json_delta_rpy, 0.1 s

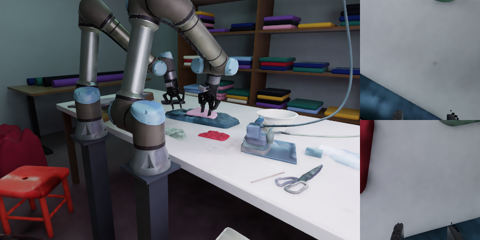R 531 -72 91, -1 21 -98, -2 98 21, 45. L 503 129 93, 13 -17 -98, -58 79 -21, 44. Camera -490 -863 432, 69 67 -29, 70 -72 0

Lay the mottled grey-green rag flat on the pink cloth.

{"right": {"position": {"x": -23.0, "y": -3.6, "z": -3.4}, "rotation": {"roll": 0.0, "pitch": 0.0, "yaw": -2.9}}, "left": {"position": {"x": -26.4, "y": -5.0, "z": -3.4}, "rotation": {"roll": 0.0, "pitch": 0.0, "yaw": 6.0}}}
